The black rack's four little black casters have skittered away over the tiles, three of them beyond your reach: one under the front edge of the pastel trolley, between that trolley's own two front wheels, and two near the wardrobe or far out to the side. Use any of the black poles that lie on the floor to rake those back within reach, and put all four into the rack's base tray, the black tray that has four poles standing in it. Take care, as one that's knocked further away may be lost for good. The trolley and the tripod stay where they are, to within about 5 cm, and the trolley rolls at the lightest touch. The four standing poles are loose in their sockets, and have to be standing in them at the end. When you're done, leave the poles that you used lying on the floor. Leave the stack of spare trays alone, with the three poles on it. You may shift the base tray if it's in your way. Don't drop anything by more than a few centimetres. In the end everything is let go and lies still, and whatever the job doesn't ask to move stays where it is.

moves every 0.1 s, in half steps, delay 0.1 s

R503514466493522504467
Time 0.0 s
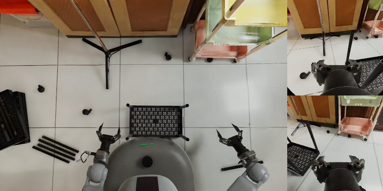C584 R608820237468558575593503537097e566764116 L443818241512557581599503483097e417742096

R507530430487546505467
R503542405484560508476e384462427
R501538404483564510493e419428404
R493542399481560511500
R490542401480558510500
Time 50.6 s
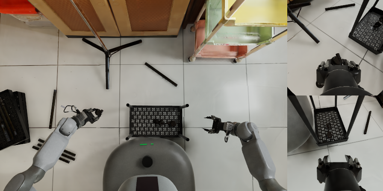C584 R584843240448585511521500598065e629729155 L420849257538589527558500419042e365728170

L632470460502552496490
L633474462502548496490e520534521
L633482465501540495490e528544523
L629488469501536495490
L625498474501532497490
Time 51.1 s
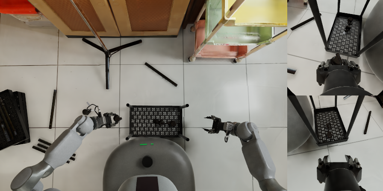C584 R584843240448585511521500598065e629729155 L452844247547588510520500402042e369735176

L625504479501526497490
L623510480500520496490
L620514482500518496490
L610524485501518497490
L604532487501516497490
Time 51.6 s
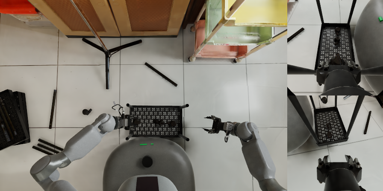C584 R584843240448585511521500598065e629729155 L483846241551586499499500400042e382748185

L577552489499510498490e566550516
L554568493500506500490e561546508
L528578497
L516580500
L503572498
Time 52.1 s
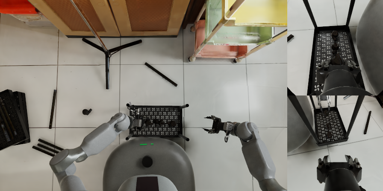C584 R584843240448585511521500598065e629729155 L500861240552585497492501400042e396759190

L501562497
L500534500
L499514498
hold
hold
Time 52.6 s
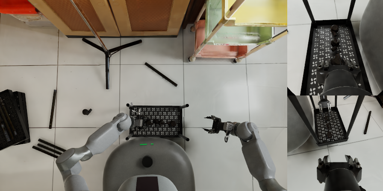C584 R584843240448585511521500598065e629729155 L500870239551586496492500400042e401762190

L498500501500500500531
L498498501500500500531
L491462501500502500527
L487426501500502500510
L482396509
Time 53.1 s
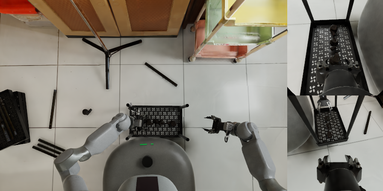C584 R584843240448585511521500598065e629729155 L498866238550586495491499400071e398760190

L477388509502498499500
L439412515503492501500
L411434519502486499500
L382462517501482502500
L379472519501482502500
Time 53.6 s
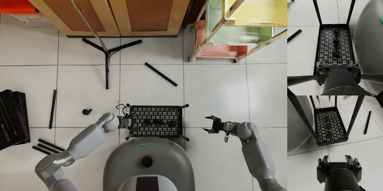C584 R584843240448585511521500598065e629729155 L481847242550587499499500400072e382749185

L378480518501480502500e446452446
L374482520501476502500e451452445
L374488515499472503500
L371492519499468503500
L373502513499462503500
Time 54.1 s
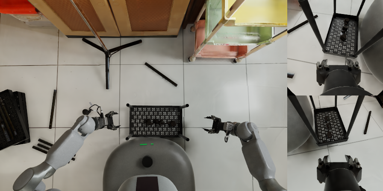C584 R584843240448585511521500598065e629729155 L449843246547588510521499402072e369735172

L366510510499458503500
L369516507499458503500
L366520510499458503500
L370528508499458503500
L366534510499456503500e499494471
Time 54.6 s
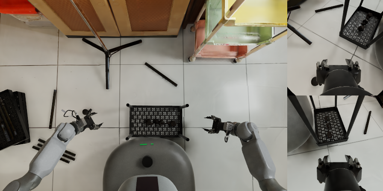C584 R584843240448585511521500598065e629729155 L416846249539588526556499417072e362724163

L372536509499458503500e502508473
L374536512499458503500
L401530510499466503500
L422524507499474503500
L464512505500486500500
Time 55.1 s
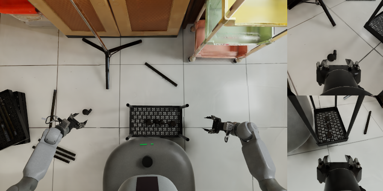C584 R584843240448585511521500598065e629729155 L387855251527590536580500441072e363724158

L486504504
L500498504
L500498504
L502496503
L502496503
L502498503
hold
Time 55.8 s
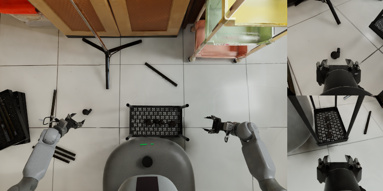C584 R584843240448585511521500598065e629729155 L384856251525590537583500444072e364727158

hold
L511524519500508500500
L523550538500514500500
L522560536500510500500
L510558524
L505554516
L507550512
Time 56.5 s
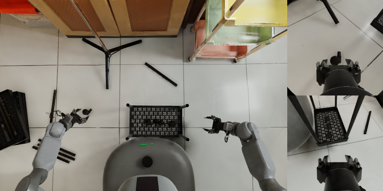C584 R584843240448585511521500598065e629729155 L389867259528589536578500438072e370738164

L501530506
L497512499
L496502498
hold
hold
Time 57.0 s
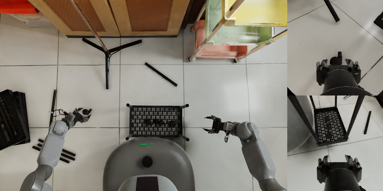C584 R584843240448585511521500598065e629729155 L390872260528589535579500438072e373743167

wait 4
L500500500500500500460
L500500500500500500460
L499500498500500500460
L500502500500500500460
L500502500500500500460
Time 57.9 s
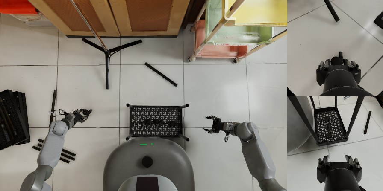C584 R584843240448585511521500598065e629729155 L390872260527589535579500438049e373742167

L500500500500500500460
L526466496502508499490
L554432493502514499490
L590418490502526496490
L615422485503536493490
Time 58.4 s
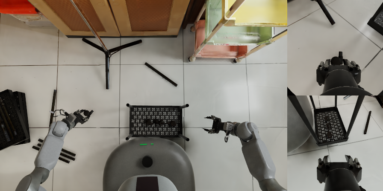C584 R584843240448585511521500598065e629729155 L396864258530590533574501433049e370738165

L626444469503546493490
L631460461505552492490
L632466460504552491490
L627466463502550492490
L629470469505546492490
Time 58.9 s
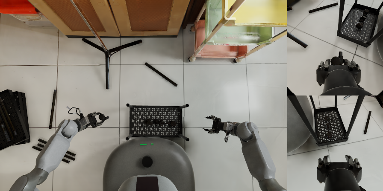C584 R584843240448585511521500598065e629729155 L426852249546587519540499408049e367733167

L632474472505542492490
L628486477502530492490e532548514
L626496485502522492490e540556513
L621510495501506495490
L616520503501496495490
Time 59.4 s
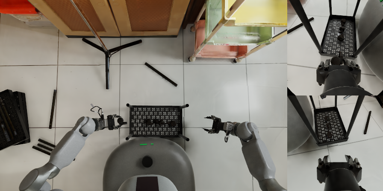C584 R584843240448585511521500598065e629729155 L457850243554584507513500401049e374743171

L602534499501496495490
L582550500501496497490
L550564502
L531572500
L508568502
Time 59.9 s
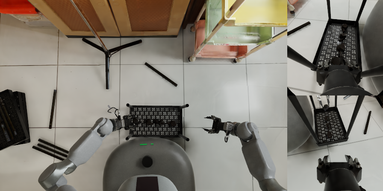C584 R584843240448585511521500598065e629729155 L479861243556582510516501401049e387756174

L503558501
L498532504
L498510504
L497502502
L497502499
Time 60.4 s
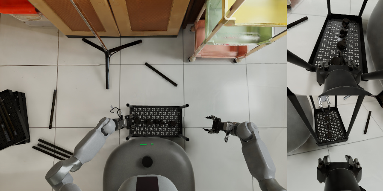C584 R584843240448585511521500598065e629729155 L480870244556582510516501401049e392760175

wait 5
L497500499500498500522
L497496499500498500522
L491460501500498500519
L490422506501500497506
L473400509
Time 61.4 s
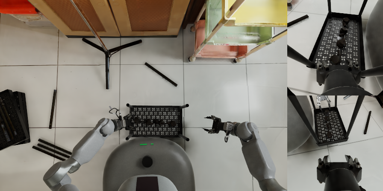C584 R584843240448585511521500598065e629729155 L477867243555583510517500402069e388757174

L456398505501502497500
L425418503501506502500
L404434504501508502500
L392450502501508502500
L393456501503508501500
